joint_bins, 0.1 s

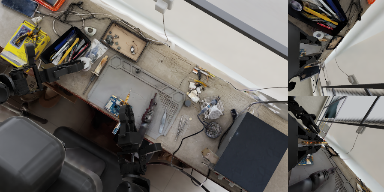R joints -3 -45 80 -97 -89 -47 21, 297 -74 107, 78 62 -6, 28 -44 -85, 11. L joints 31 25 3 -115 69 29 -11, 358 167 119, 74 -58 -35, -9 -60 79, 29. Camera 219 -201 1363, 12 7 -99, 50 -87 0

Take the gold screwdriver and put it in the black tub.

127 136 127 131 122 131 131 17 125 128 127 132 132 131 124 80
